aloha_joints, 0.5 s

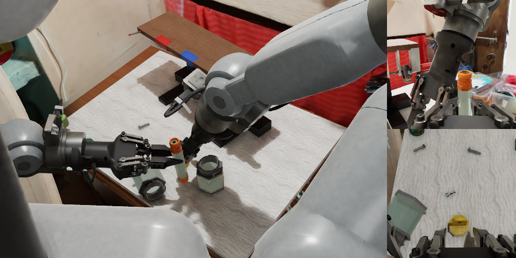R joints 67 56 -116 115 112 -21 1, 458 -35 67, 26 42 -87, 85 -53 0, 42. L joints 154 29 -95 -115 -68 -11 20, 381 -40 152, 15 -97 -21, -99 -15 1, 20. Camera -123 -199 736, 69 16 -70, 12 -99 -12
[2.681, 0.509, -1.663, -2.015, -1.190, -0.189, 0.350, 0.22, 1.164, 0.976, -2.030, 2.008, 1.956, -0.361, 0.024, 0.47]

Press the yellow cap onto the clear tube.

[2.681, 0.509, -1.663, -2.015, -1.190, -0.189, 0.350, 0.08, 1.092, 1.021, -2.016, 1.968, 1.957, -0.326, 0.049, 0.52]
